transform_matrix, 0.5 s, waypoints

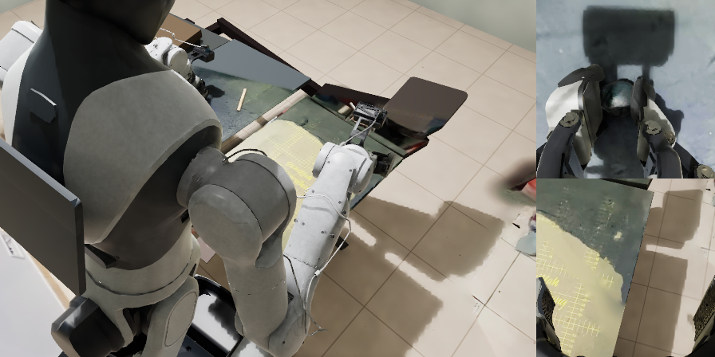R 455 -257 205, 81 8 -58, 12 -99 2, 120. L 539 389 19, 48 0 -87, 0 -100 1, 21. Camera -255 -470 982, 51 37 -78, 59 -81 1
right matrix: 0.577 0.116 0.808 0.455 0.084 -0.993 0.083 -0.257 0.812 0.020 -0.583 0.205; gripper: 0.120
left matrix: 0.875 0.003 0.484 0.539 0.006 -1.000 -0.005 0.389 0.484 0.007 -0.875 0.019; gripper: 0.021

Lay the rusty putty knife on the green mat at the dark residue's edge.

left matrix: 0.876 0.003 0.482 0.540 0.005 -1.000 -0.004 0.389 0.482 0.006 -0.876 0.019; gripper: 0.049
